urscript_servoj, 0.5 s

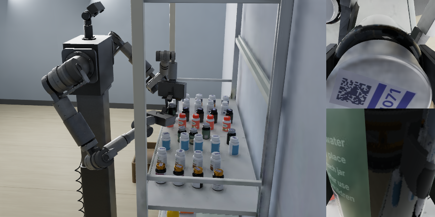R joints 122 -82 -143 -88 41 19 -11, 416 112 138, 54 83 -12, 84 -54 -1, 49. L joints -136 -98 151 -101 -46 123 21, 413 107 175, -1 0 -100, -97 25 1, 49. Camera 558 -1776 867, -10 93 -34, 99 10 0
servoj([2.1264, -1.4377, -2.4928, -1.5421, 0.7211, 0.3318, -0.1913]) # right
rq_move(99) # right
servoj([-2.3822, -1.7185, 2.6413, -1.7568, -0.8005, 2.1542, 0.3652]) # left
rq_move(99) # left

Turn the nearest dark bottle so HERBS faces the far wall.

servoj([2.1273, -1.4389, -2.4939, -1.5439, 0.7193, 0.3303, -0.1920]) # right
rq_move(112) # right
servoj([-2.4425, -1.6647, 2.7088, -1.7560, -0.8746, 2.0841, 1.2352]) # left
rq_move(142) # left
